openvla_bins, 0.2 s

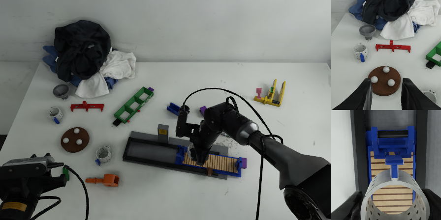R 99 132 750, -14 54 83, 17 -81 56, 46. L -294 118 547, -12 -52 85, 99 -7 10, 25. Camera 774, 0 -57 -82

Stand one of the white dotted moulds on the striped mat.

128 128 129 128 128 128 92 128 128 128 128 128 128 65
